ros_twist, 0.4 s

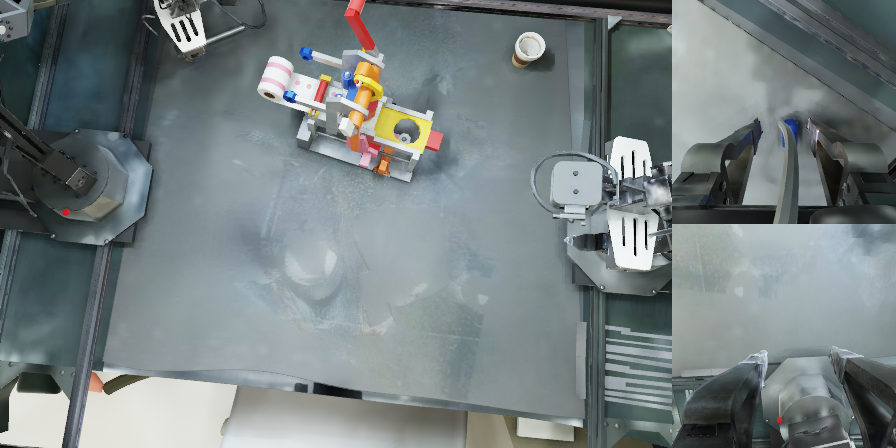R -33 -281 245, -1 26 -97, 100 -1 -1, 48. L 279 337 27, -2 3 -100, 87 50 -1, 41. Camera -196 22 919, 19 1 -98, 9 -100 1

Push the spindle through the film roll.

right_twist: {linear: {x: 0.001, y: 0.000, z: 0.000}, angular: {x: 0.00, y: 0.00, z: 0.00}}
right_gripper: {position: 0.049}
left_twist: {linear: {x: 0.000, y: 0.000, z: -0.022}, angular: {x: 0.00, y: 0.00, z: 0.00}}
left_gripper: {position: 0.040}
